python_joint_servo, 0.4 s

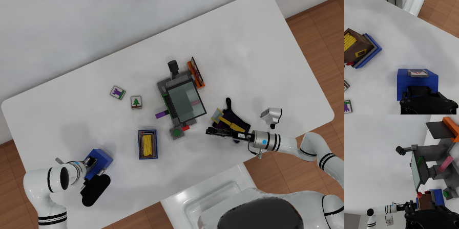R joints -13 108 -123 -57 -27 -66 126, 263 -70 153, 59 81 -2, -3 0 -100, 45. L joints -31 -78 107 77 -61 -89 135, 336 352 115, 3 1 -100, -43 90 0, 40. Camera 275 76 1087, 10 -6 -99, -44 -90 1
right.servo_j([-0.221, 1.891, -2.143, -0.991, -0.466, -1.146, 2.195])
right.gripper.move(0.045)
left.servo_j([-0.547, -1.361, 1.866, 1.337, -1.073, -1.551, 2.359])
left.gripper.move(0.040)

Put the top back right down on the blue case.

left.servo_j([-0.591, -1.245, 1.769, 1.564, -1.218, -1.745, 2.049])
left.gripper.move(0.028)
